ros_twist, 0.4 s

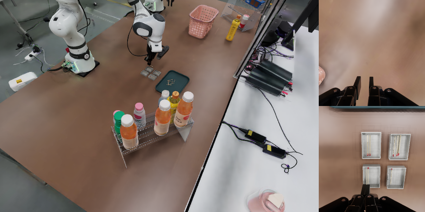R 393 -289 55, -17 1 -99, -3 -100 0, 1. L 320 124 292, 4 -7 -100, -80 -60 1, 18. Camera 888 -1139 884, -24 54 -81, 87 49 6

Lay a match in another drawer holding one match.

right_twist: {linear: {x: 0.002, y: -0.001, z: -0.034}, angular: {x: 0.00, y: 0.01, z: -0.01}}
right_gripper: {position: 0.000}
left_twist: {linear: {x: 0.000, y: 0.000, z: 0.000}, angular: {x: 0.00, y: 0.00, z: 0.00}}
left_gripper: {position: 0.018}
